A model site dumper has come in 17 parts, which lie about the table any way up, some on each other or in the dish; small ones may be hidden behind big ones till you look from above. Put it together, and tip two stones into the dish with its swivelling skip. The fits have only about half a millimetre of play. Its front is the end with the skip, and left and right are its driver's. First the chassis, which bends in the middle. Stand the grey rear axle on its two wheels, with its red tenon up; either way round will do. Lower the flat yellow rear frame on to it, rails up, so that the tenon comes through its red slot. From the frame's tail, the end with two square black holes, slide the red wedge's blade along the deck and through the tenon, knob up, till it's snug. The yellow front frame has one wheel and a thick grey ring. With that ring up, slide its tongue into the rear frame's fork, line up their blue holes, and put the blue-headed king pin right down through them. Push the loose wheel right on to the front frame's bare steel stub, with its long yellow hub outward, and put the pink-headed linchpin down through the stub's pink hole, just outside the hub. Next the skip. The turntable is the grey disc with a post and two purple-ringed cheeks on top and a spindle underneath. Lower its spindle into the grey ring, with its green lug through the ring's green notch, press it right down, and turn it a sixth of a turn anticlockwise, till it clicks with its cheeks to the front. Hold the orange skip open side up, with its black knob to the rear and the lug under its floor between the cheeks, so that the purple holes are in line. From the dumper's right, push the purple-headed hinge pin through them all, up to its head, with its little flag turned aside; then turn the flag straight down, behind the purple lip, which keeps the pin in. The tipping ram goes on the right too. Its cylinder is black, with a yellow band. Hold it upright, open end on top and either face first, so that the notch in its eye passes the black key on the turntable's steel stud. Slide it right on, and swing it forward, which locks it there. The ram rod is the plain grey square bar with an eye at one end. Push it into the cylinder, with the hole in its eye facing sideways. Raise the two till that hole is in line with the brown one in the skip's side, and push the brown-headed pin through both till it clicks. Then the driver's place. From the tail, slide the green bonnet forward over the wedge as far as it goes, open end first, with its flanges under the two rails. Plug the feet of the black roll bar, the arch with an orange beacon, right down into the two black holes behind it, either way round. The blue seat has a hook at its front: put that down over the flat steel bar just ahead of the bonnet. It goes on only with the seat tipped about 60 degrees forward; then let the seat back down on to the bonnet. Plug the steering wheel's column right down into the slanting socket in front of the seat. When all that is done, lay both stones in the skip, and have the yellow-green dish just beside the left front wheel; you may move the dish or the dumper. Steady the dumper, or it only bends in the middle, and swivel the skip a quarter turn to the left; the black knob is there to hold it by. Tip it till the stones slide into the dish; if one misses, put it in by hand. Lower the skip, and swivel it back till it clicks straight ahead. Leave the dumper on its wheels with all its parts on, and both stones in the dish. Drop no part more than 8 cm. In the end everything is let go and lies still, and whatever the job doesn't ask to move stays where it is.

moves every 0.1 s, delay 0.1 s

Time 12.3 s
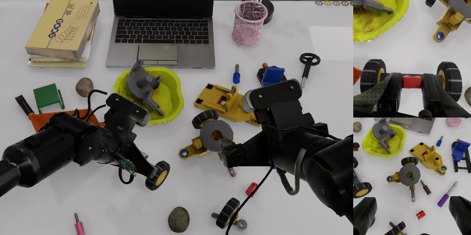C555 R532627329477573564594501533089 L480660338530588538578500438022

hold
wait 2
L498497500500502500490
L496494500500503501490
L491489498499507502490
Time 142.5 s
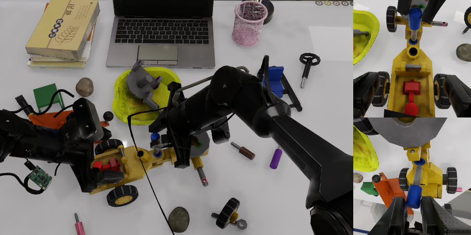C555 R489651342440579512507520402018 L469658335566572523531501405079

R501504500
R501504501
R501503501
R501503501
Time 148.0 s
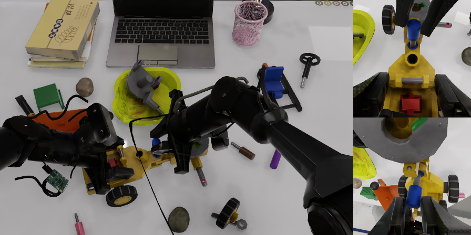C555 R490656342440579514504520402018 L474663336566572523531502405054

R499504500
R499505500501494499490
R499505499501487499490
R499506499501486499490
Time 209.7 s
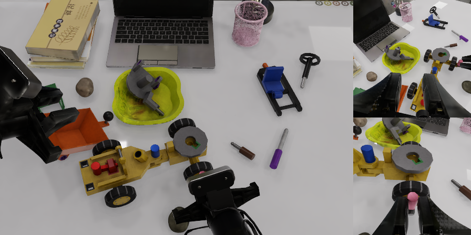C555 R513665328481547586596491527011 L458612333555557561565517426024

R503502501499509500491
R502502501499505500491
R502502501
R501501501
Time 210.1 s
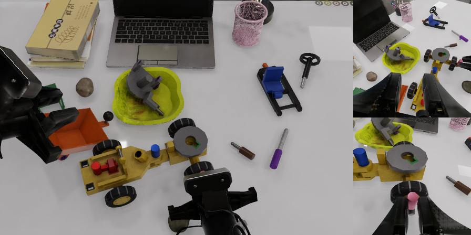C555 R514665328486547587597491521011 L458612333555557561565517426024

R501502501
R501502501
R501501501
hold
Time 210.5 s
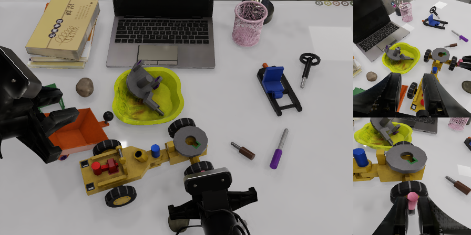C555 R514665328486547587598491520011 L458612333555557561565517426024

hold
hold
hold
R500501500499500500514
R500501500499500500510
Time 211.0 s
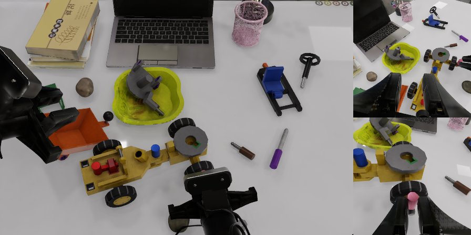C555 R514666328487547587598491520012 L458612333555557561565517426024

R500501500500500500507
hold
R500497501
R500497501
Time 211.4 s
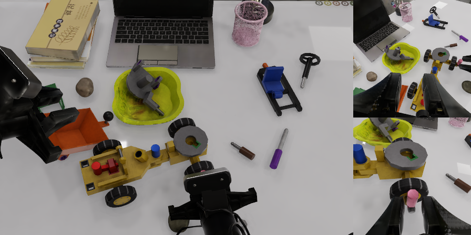C555 R514667328487549586598491520020 L458612333555557561565517426024

R500497501
R500497500
R500498496
R500498492
R501499492
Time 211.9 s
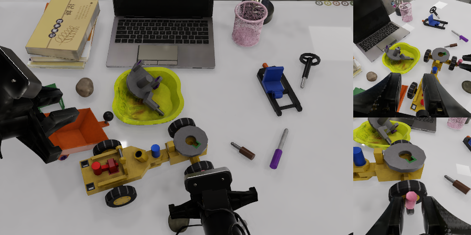C555 R514666328488548587598490519020 L458612333555557561565517426024

R502499491
R503498490
R503497489
R504497489
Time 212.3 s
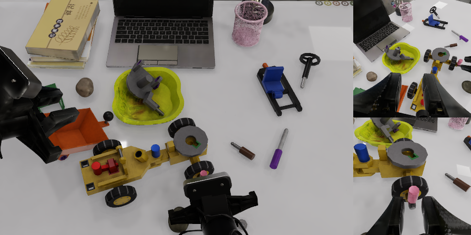C555 R514666325487548587597490520020 L458612333555557561565517426024

R503498493
R503499496
R502499497
R502499497
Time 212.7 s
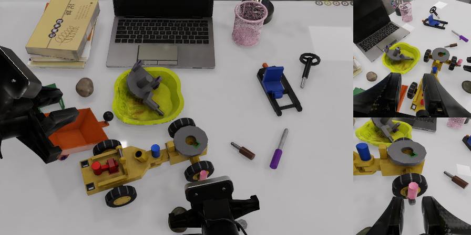C555 R514665324487547587598491519020 L458612333555557561565517426024

R502499497
R502499498
R502500498
hold
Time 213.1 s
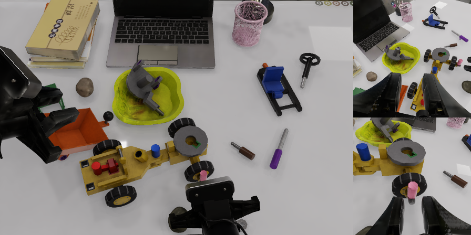C555 R515665323487547587598491519020 L458612333555557561565517426024

hold
hold
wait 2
L502502505498499498500
L503503510497498497500
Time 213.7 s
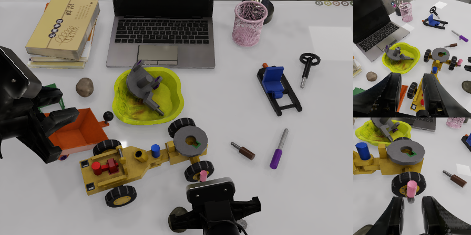C555 R515665323487547587598491519020 L458612333555557561565517426024

L506508521493496493510
L509510529489494489510
L510513536487492486506
L511514538486491485500
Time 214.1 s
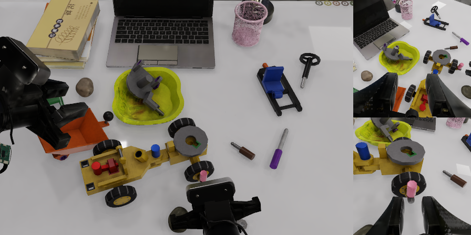C555 R515665323487547587598491519020 L460616340556559558568507427033

L507509528490493488500
L506509527490493488500
L507510529489492487500
L506507523491493489500
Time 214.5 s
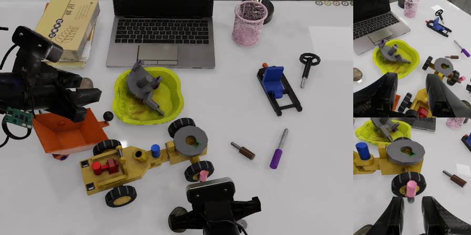C555 R515665323487547587598491519020 L463623350559560554573489433033

L506510524490493488500
L506512526489493488500
L506507521491494489500
L506510521490493488500
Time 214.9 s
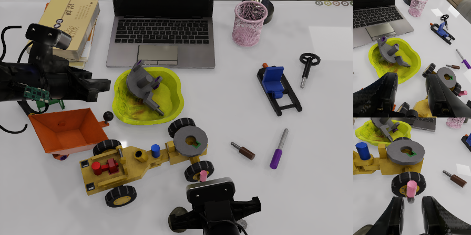C555 R515665323487547587598491519020 L465630360561561552577474441033

L506511522490493488500
L505507519492494489500
L505510519491493489500
L506511521490493488500
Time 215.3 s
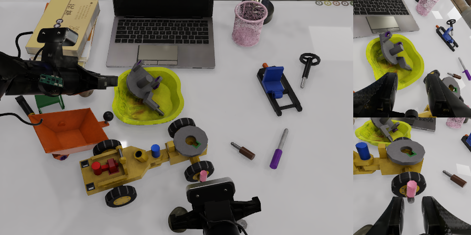C555 R515665323487547587598491519020 L466639368562561549578460452033

L505506517492494489500
L505509517491494488500
L505510517491493487500
L505505515492494488500
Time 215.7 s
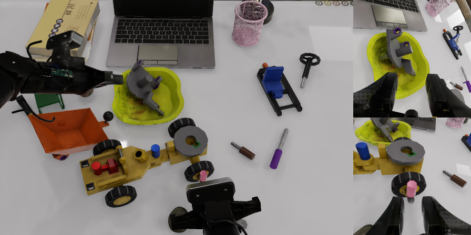C555 R515665323487547587598491519020 L467649376563561547577447465033

L505507514492494489500
L505504513493495489500
L505502512493495489500
L504493506496497491500
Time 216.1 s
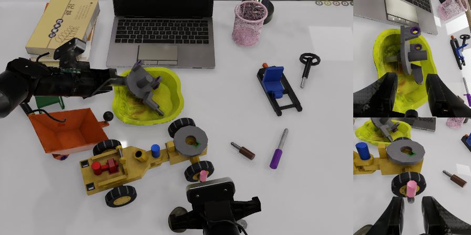C555 R515665323487547587598491519020 L468660382564561546575437478033

L504488503497498492500
L505484502499499493500
L505484502499499493500
L505484502499499493500
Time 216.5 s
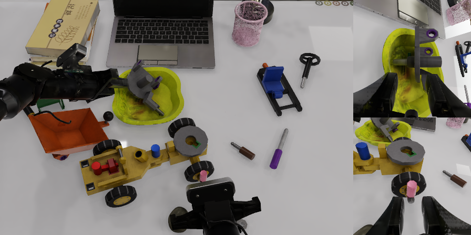C555 R515665323487547587598491519020 L468666385565561546573433487033

L505482501499500493500
L505479500500501494500
L506478499500501494500
L507479498500501494500
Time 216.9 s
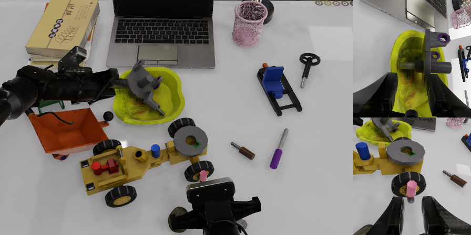C555 R515665323487547587598491519020 L467669387565561546571430492033

L507480497500501494500
L507478496501502495500
L507475495502503495500
L507471495502503496500
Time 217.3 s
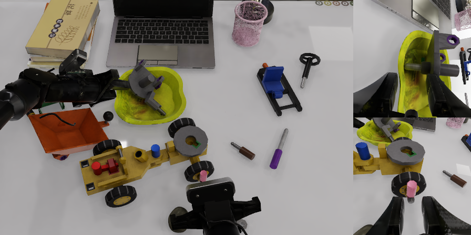C555 R515665323487547587598491519020 L467672388565561546570429495033

L507470495503503496500
L507470495503503496500
L507470494503504496500
L506472494503504497500
